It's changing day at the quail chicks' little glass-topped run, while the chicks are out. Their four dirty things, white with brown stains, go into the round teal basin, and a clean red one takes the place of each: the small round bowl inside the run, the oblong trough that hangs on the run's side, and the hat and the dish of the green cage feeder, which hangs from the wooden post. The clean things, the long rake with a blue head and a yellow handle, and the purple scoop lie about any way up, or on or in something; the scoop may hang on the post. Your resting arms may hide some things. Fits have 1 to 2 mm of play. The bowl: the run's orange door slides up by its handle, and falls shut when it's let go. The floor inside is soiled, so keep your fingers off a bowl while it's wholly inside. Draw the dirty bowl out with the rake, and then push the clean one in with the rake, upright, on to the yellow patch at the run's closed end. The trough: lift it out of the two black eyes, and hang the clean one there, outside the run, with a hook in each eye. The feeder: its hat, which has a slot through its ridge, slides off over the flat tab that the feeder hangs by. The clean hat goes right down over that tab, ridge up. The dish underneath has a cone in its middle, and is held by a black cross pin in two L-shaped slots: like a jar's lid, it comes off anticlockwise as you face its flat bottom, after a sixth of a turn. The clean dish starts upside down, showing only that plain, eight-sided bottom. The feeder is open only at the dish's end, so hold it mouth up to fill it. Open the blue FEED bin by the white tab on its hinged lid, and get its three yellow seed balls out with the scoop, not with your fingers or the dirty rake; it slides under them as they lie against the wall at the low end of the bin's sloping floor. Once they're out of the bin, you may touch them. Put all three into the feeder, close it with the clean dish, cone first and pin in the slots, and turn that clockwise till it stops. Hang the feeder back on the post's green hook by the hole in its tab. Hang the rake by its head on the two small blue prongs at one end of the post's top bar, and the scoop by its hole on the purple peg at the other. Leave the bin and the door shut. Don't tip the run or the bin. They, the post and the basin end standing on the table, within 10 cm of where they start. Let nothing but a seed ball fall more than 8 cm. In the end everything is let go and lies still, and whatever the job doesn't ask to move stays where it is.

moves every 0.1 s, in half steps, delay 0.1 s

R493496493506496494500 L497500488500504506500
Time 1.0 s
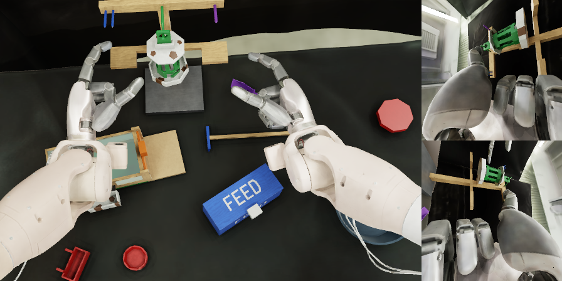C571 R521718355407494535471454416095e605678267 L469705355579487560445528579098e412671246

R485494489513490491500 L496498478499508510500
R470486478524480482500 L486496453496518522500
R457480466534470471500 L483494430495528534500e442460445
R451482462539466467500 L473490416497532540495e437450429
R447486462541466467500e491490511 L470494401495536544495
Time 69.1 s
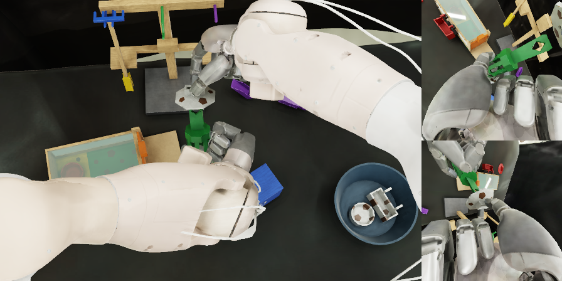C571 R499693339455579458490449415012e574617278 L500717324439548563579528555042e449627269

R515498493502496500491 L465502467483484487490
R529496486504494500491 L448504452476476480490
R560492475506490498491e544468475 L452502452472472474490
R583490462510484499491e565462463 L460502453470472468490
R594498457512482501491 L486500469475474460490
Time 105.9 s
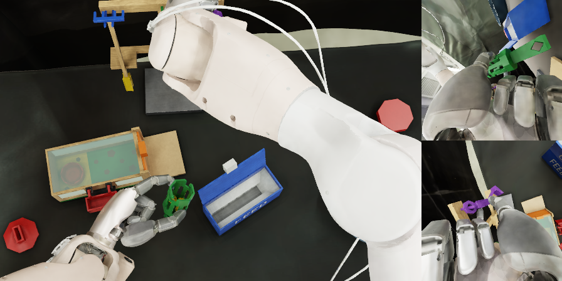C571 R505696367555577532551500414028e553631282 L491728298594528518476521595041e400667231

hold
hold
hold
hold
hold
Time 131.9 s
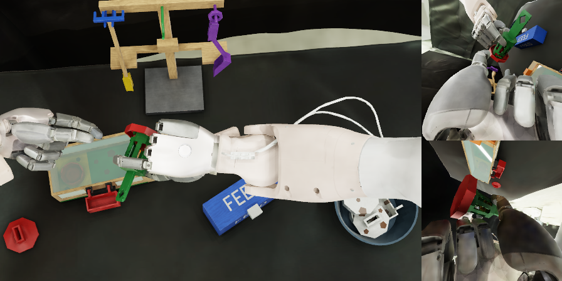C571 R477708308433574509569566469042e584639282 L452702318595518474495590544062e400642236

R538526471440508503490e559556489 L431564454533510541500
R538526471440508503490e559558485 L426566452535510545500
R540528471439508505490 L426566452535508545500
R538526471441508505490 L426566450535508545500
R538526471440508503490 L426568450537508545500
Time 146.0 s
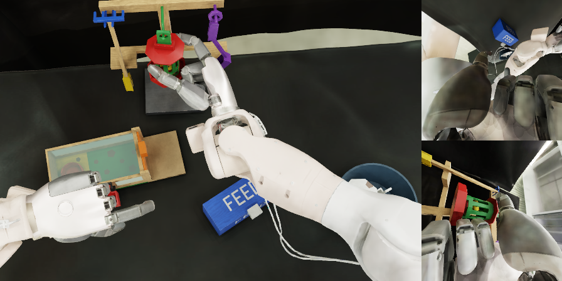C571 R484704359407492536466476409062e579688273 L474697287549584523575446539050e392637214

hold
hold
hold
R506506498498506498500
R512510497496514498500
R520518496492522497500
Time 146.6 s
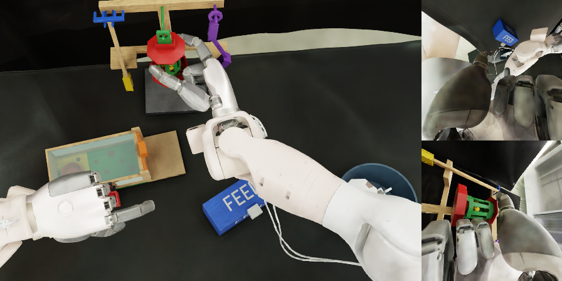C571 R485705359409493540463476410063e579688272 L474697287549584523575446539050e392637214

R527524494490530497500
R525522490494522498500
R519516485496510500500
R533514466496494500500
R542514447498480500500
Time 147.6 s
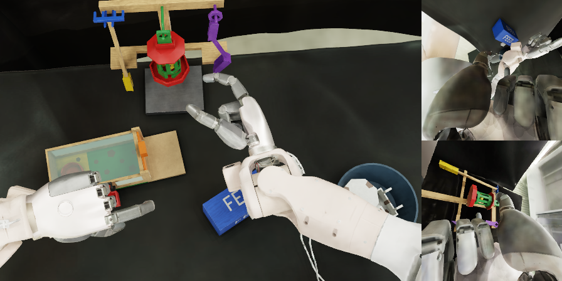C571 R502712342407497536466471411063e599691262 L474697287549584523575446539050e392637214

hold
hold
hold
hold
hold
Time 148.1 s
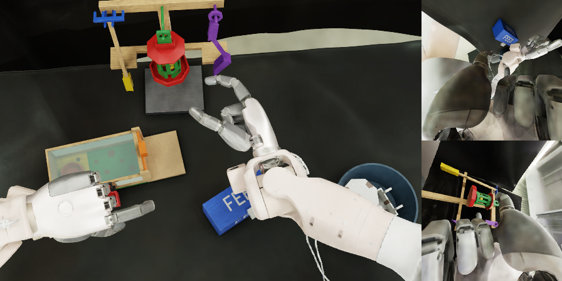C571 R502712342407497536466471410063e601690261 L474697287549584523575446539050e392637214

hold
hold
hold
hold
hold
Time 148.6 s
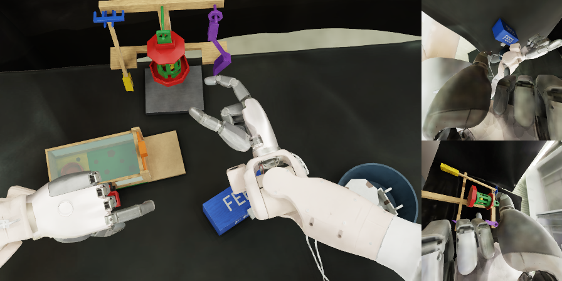C571 R502712342407497536466471410063e601690261 L474697287549584523575446539050e392637214

hold
hold
hold
hold
hold
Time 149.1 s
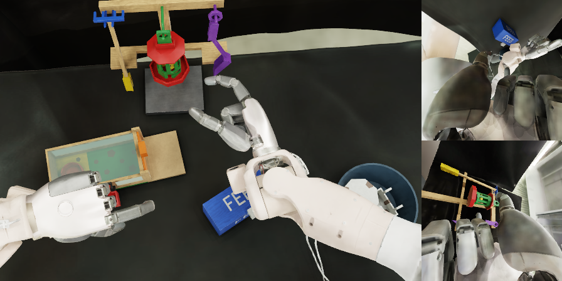C571 R502712342407497536466471410063e601690261 L474697287549584523575446539050e392637214

done
